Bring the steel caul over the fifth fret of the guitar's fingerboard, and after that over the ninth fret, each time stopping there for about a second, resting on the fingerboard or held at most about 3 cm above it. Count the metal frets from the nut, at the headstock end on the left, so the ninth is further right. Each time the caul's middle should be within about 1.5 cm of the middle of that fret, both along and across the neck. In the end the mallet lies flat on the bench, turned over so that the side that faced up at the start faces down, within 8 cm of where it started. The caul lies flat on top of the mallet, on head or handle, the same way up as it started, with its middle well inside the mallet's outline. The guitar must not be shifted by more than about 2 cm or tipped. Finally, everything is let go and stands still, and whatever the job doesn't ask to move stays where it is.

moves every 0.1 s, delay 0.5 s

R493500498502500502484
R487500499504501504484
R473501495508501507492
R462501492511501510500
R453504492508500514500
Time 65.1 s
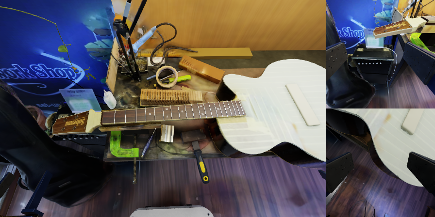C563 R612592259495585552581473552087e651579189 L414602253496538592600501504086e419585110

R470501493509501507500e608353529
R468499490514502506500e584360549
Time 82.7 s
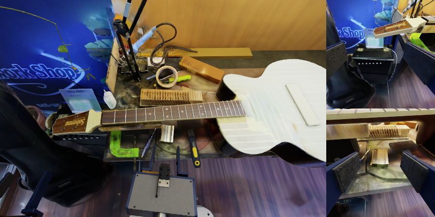C563 R504612273509543590599501489064e562580174 L414602253496538592600501504086e419585110

R501508512
R503515522499501499500
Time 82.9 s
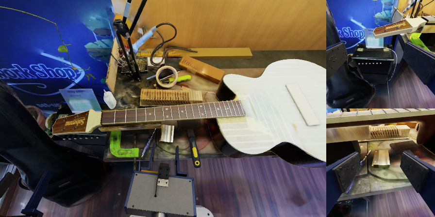C563 R504612273509543590599501489064e562580174 L414602253496538592600501504086e419585110

R504520530
R504519526
R503517520
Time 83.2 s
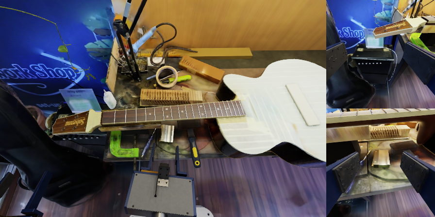C563 R504613273510543590599501489064e562580175 L414602253496538592600501504086e419585110

R502514513
R501510509e495489512
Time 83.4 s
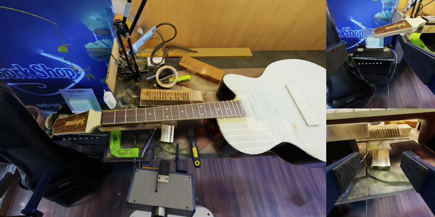C563 R505616278511543590599500488064e561578178 L414602253496538592600501504086e419585110

R500504505500501499460e496492508
R500500502500501499460
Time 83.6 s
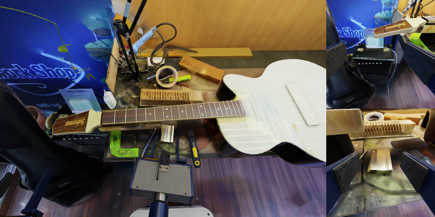C563 R506620282511543589599500488064e560576182 L414602253496538592600501504086e419585110

R500500500500500500460
R500500500500500500460
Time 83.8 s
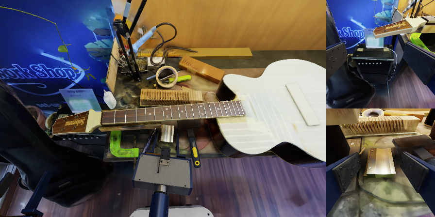C563 R506623286511543589599500488064e560575185 L414602253496538592600501504086e419585110

R500500500500500500460
hold
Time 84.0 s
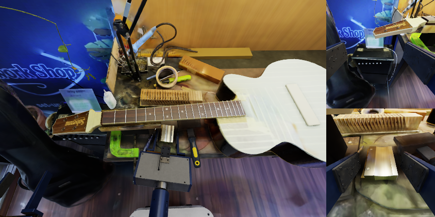C563 R506625287511543589599500488056e559573187 L414602253496538592600501504086e419585110

hold
hold
